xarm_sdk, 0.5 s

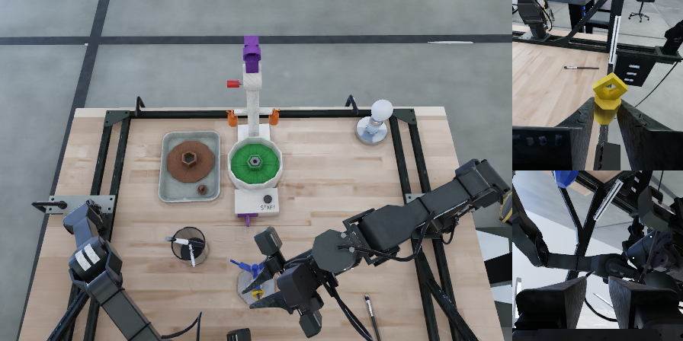R -225 17 346, -36 86 -36, -83 -47 -31, 24. L -360 -28 188, 12 -87 -47, -99 -13 0, 21. Camera -294 4 1020, 42 1 -91, 0 -100 -1
right.set_servo_cartesian([-225.4, 16.6, 346.3, -139.5, 61.8, -23.1])
right.set_gripper_position(251)
left.set_servo_cartesian([-359.9, -28.3, 188.1, 179.9, -61.8, -82.4])
left.set_gripper_position(229)

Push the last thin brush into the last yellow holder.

right.set_servo_cartesian([-309.1, -186.9, 96.1, -167.3, 20.0, -3.5])
right.set_gripper_position(258)
left.set_servo_cartesian([-359.9, -28.4, 188.1, 179.9, -61.7, -82.4])
left.set_gripper_position(0)
